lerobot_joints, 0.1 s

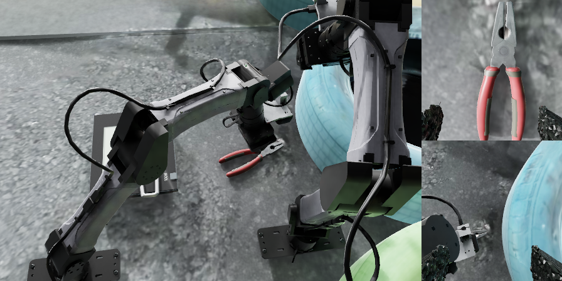R joints -12 75 100 -84 -7 -13, 272 -298 333, 51 1 -86, 3 -100 1, 65. L joints -61 139 131 -70 0 12, 254 -192 90, 10 -17 -98, -96 -29 -5, 75. Camera -230 -11 850, 54 -8 -84, -14 -99 0
{"right_j1.pos": -12.4, "right_j2.pos": 75.5, "right_j3.pos": 99.7, "right_j4.pos": -84.0, "right_j5.pos": -6.6, "right_j6.pos": -12.7, "right_grip.pos": 69, "left_j1.pos": -60.8, "left_j2.pos": 139.0, "left_j3.pos": 130.7, "left_j4.pos": -70.2, "left_j5.pos": 0.0, "left_j6.pos": 12.2, "left_grip.pos": 80}

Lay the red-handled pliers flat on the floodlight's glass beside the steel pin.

{"right_j1.pos": -12.4, "right_j2.pos": 75.5, "right_j3.pos": 99.7, "right_j4.pos": -84.0, "right_j5.pos": -6.7, "right_j6.pos": -12.7, "right_grip.pos": 70, "left_j1.pos": -60.9, "left_j2.pos": 139.4, "left_j3.pos": 128.9, "left_j4.pos": -68.3, "left_j5.pos": 0.6, "left_j6.pos": 11.6, "left_grip.pos": 81}
